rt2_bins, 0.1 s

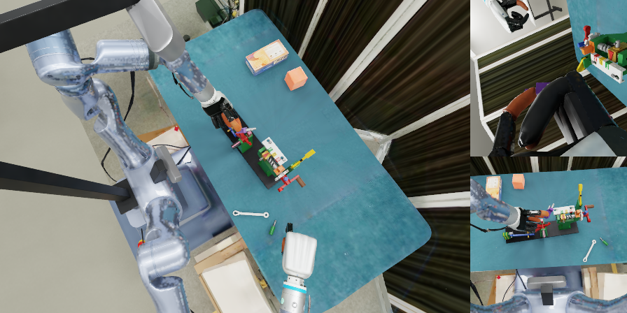R 301 -359 302, -17 55 -82, 64 70 33, 15, tips -34 96 110, -57 110 137, -43 77 79, -57 76 66, -73 78 56. L 338 -5 347, 39 -91 -16, 30 29 -91, 31, tips 14 93 121, 35 125 142, 30 83 80, 44 81 69, 59 84 56. Camera 197 -224 1051, 12 20 -97, 87 -50 0

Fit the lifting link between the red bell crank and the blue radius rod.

0 128 128 128 128 128 128 205 128 128 128 128 128 128 128 128 128 128 128 128 128 128 128 128 128 128 128 128 128 255 128 128 128 128 128 128 128 128 128 128 128 128 128 128 128
